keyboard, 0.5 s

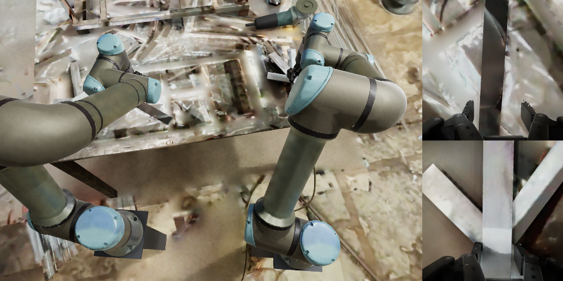R 381 992 714, 0 100 0, -83 0 -55, 46. L -304 961 585, 0 100 -1, -47 -1 -88, 64. Camera 1017, 1 92 39, 100 -1 0

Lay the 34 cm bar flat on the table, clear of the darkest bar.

R> a19 r28 w3 q1 x46 L> a111 r28 w9 q32
